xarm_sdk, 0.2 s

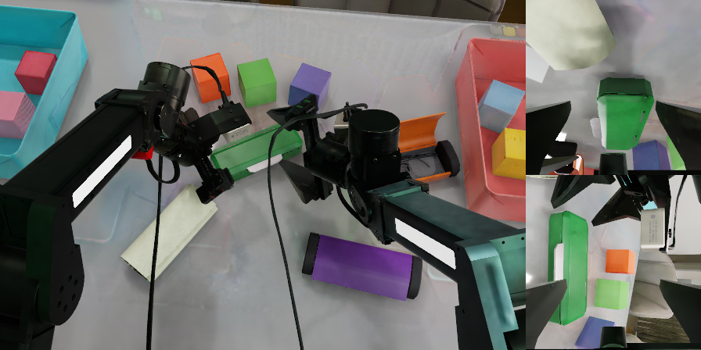R 560 13 113, 55 73 -39, 35 23 91, 97. L 543 116 46, 22 -40 -89, 85 52 -3, 87. Camera 137 2 762, 48 4 -87, 8 -100 0
right.set_servo_cartesian([559.7, 13.3, 112.9, 113.4, -7.4, 139.8])
right.set_gripper_position(847)
left.set_servo_cartesian([542.6, 115.8, 46.1, -178.0, 27.0, 122.6])
left.set_gripper_position(757)

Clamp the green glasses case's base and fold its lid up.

right.set_servo_cartesian([559.2, 19.2, 104.5, 112.9, -7.6, 140.5])
left.set_servo_cartesian([557.0, 113.6, 62.8, -180.1, 30.9, 120.6])
left.set_gripper_position(768)
